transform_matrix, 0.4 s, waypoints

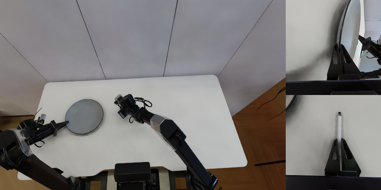R 420 90 12, 48 52 -71, 73 -68 -1, 8. L 328 409 22, 60 -63 -49, 19 -49 85, 5. Camera 13 -31 888, 49 -1 -87, -4 -100 0
right matrix: 0.487 0.730 0.479 0.420 0.512 -0.683 0.521 0.090 0.708 -0.008 -0.706 0.012; gripper: 0.008
left matrix: 0.777 0.186 0.602 0.328 0.604 -0.488 -0.630 0.409 0.177 0.853 -0.491 0.022; gripper: 0.005

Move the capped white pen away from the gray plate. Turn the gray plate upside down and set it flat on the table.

right matrix: 0.435 0.798 0.417 0.377 0.567 -0.602 0.561 0.069 0.699 -0.008 -0.715 0.050; gripper: 0.000
left matrix: 0.778 0.188 0.600 0.328 0.604 -0.487 -0.631 0.409 0.173 0.853 -0.492 0.022; gripper: 0.000
